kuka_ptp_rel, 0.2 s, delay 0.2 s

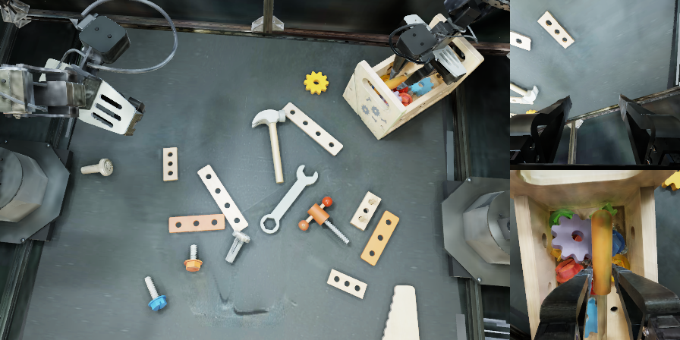R joints -73 13 24 29 65 -123, 292 -283 54, -27 36 -89, 81 58 -1, 18. L joints 13 -24 41 26 61 -62, 138 228 167, 42 -15 -90, 43 90 5, 60. Camera -122 -21 711, 29 3 -96, 9 -100 0

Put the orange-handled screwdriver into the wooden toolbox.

R: PTP_REL {A1 0.01, A2 0.33, A3 -0.03, A4 0.08, A5 -0.04, A6 -0.02}
R: GRIP(33.3)
